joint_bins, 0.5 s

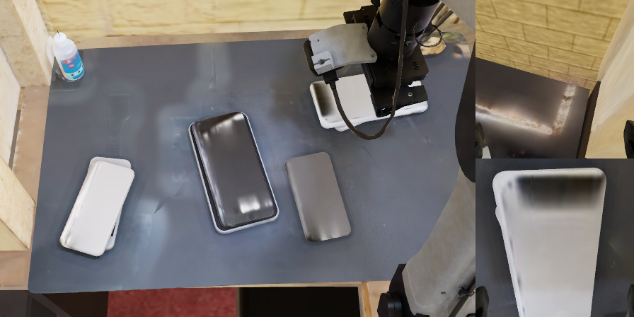R joints -19 105 72 -56 0 -100, 313 -337 54, 2 -1 -100, 99 -16 2, 94. L joints 19 51 65 -49 16 10, 271 274 313, 83 -1 -56, 0 -100 2, 98. Camera -5 4 721, 37 -18 -91, -36 -93 4

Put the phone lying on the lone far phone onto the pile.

128 135 121 141 129 128 245 128 128 128 128 128 128 255
